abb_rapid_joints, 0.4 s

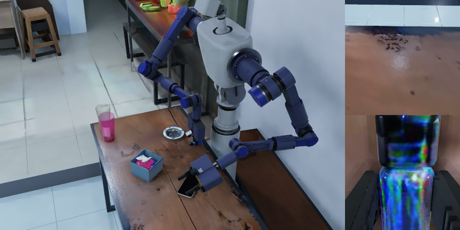R joints -38 102 -8 -89 42 93 105, 131 -6 15, 0 0 -100, -4 -100 0, 21. L joints 108 94 -80 -121 23 26 -16, 369 425 171, 92 0 -38, 0 -100 0, 82. Camera 804 1474 1305, -28 -78 -56, -94 34 0
T_ROB_R: MoveAbsJ [-38.0,101.6,-7.9,-89.5,41.8,93.4,105.2], vmax, fine, tool0;
T_ROB_R: g_MoveTo 21.5;
T_ROB_L: MoveAbsJ [108.5,93.8,-79.5,-121.3,23.2,25.7,-16.1], vmax, fine, tool0;
T_ROB_L: g_MoveTo 82.0;

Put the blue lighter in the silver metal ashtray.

T_ROB_R: MoveAbsJ [-36.2,101.7,-6.2,-92.7,43.6,96.7,106.2], vmax, fine, tool0;
T_ROB_R: g_MoveTo 0.0;
